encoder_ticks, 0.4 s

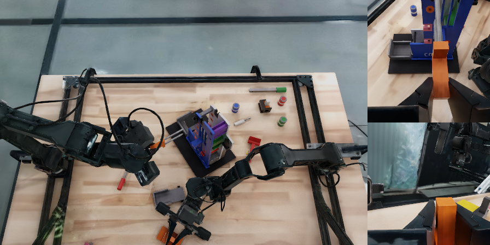R joints 14 150 77 72 -46 -10, -250 64 60, -86 51 -1, 50 85 17, 12. L joints -17 82 76 -52 -31 -39, -17 104 258, 36 -59 -72, -86 -52 0, 13. Camera -310 11 1041, 43 1 -90, 0 -100 -1
2204,3751,2921,2870,1521,1936,12,1853,2977,2907,1455,1699,1608,13

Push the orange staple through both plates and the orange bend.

2204,3771,2931,2882,1516,1946,0,1853,2977,2907,1455,1699,1608,0
